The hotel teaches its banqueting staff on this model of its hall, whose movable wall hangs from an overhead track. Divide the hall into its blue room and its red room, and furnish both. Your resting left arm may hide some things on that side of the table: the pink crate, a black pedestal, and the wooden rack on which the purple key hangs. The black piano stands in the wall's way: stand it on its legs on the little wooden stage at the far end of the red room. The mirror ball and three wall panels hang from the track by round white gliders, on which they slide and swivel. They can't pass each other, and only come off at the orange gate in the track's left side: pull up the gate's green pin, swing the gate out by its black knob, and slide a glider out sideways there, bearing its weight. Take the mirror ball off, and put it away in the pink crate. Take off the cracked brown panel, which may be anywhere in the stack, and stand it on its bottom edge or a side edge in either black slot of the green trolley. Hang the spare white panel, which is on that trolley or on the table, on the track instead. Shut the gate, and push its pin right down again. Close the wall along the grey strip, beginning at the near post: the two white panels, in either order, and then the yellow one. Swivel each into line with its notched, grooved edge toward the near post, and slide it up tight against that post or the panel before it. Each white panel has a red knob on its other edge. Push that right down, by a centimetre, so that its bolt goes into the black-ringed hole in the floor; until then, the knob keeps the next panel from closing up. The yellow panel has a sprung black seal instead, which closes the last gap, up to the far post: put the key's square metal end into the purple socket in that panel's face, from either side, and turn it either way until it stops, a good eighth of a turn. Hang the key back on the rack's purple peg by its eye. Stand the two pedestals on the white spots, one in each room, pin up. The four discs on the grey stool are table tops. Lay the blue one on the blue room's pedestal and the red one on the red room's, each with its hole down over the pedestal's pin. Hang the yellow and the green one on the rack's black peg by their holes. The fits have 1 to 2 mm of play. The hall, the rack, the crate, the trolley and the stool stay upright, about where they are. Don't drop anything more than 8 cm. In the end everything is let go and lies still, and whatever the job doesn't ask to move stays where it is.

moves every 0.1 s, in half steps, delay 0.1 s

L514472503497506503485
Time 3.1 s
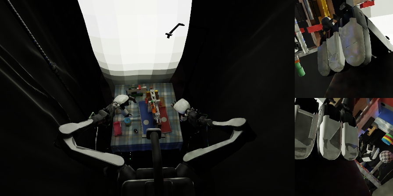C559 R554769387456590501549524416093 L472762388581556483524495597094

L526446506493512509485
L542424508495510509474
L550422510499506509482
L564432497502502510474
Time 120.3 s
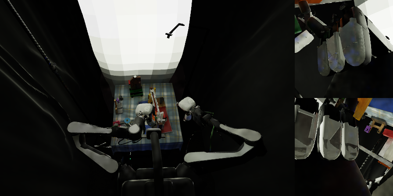C559 R560759382454589493537512408084 L508732356571570501499500600038

L513510505
L512512504
L510510502
L505506502500500500460
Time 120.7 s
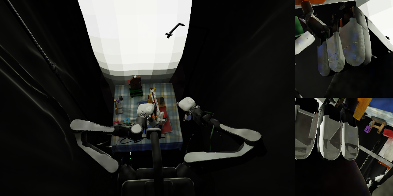C559 R560759382454589493537512408084 L510733357571570501499500600038

L502504504500498500460
L500502504500498500474
L499502503500498500489
L499502503500500500489
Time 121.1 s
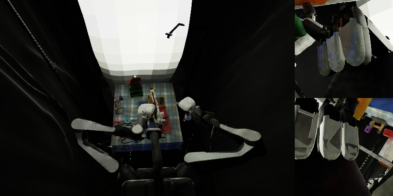C559 R560759382454589493537512408084 L511733357571570501499499600014

L499502503500500500489
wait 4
L477496503498508501490
L453490502498516501490
L432488524499518498490
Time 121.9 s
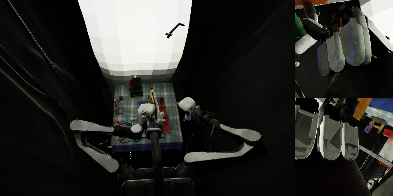C559 R560759382454589493537512408084 L510733357570571497505499600014

L421490544502516495490
L444492537500506494490
L452492551500504496490
L461496557502514499490
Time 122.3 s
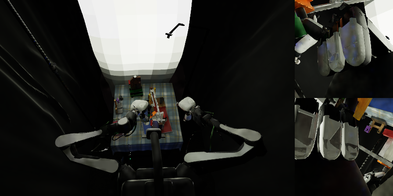C559 R560759382454589493537512408084 L500733361569571487517501599014

L474494572501518497490
L484492585503518497490
L507488579503520497490
L521486567503518497490
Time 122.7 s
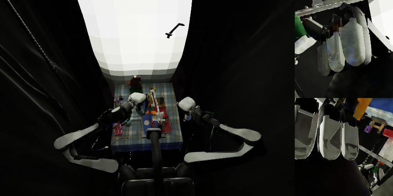C559 R560759382454589493537512408084 L496733375567570476532501595014

L520488544502512499490
L524488531502510499490
L528490525502512499490
L526490526504510498490
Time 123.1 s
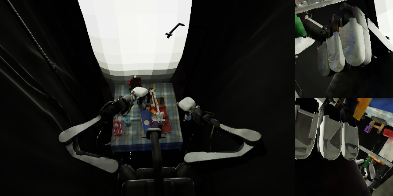C559 R560759382454589493537512408084 L499733381565570471539502592014

L520490516504506498490
L515490511502506499490
L516490508502506499490
L515490511502506499490
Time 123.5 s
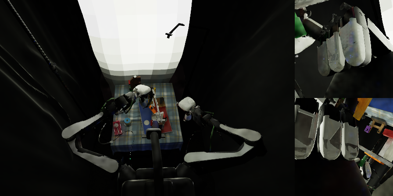C559 R560759382454589493537512408084 L502732384564570468543502590014

L516492508504506498490
L516494506502504499490
L516496506502506499490
L516496506502506499490
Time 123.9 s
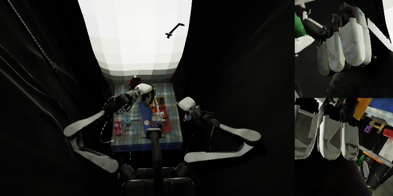C559 R560759382454589493537512408084 L504732385563570467546501589014

L510494504
L510492502
L508492503
L507492501
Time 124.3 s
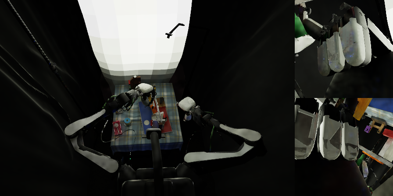C559 R560759382454589493537512408084 L505732385563570465547502588014

L507492501
L507492501
L507492501
L504494500
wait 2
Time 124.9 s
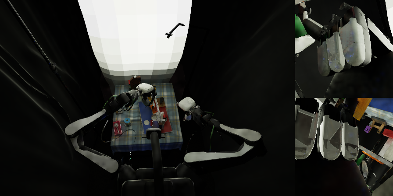C559 R560759382454589493537512408084 L505732385562570466547501588014

hold
L499496498
L496494495502498499490
L494494496
L490498496500496500490
L487502495
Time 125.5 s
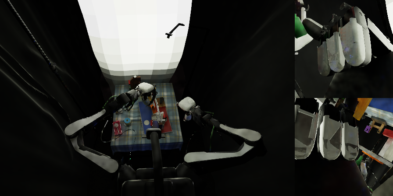C559 R560759382454589493537512408084 L506730386563570468547498588014

L489500494
L495502498
L501506502495500504490
L503510501495502504490
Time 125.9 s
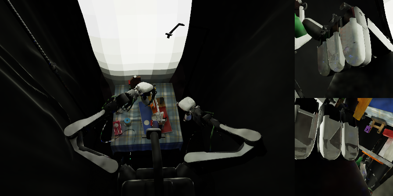C559 R560759382454589493537512408084 L505729386564570468547498588014

L505508502
L501508502
L497508499
L495508498
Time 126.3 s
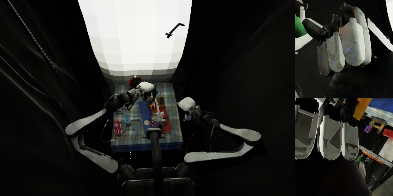C559 R560759382454589493537512408084 L507729386563571467548498588014

L495508498
L494508496
L494508496
L495506498
L497504499
hold
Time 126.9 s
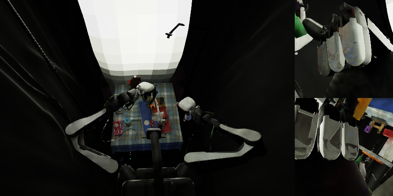C559 R560759382454589493537512408084 L506730386562571467548499588014

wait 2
L498500496
L500502494500502500490
L500504494
L501506497
L503506501
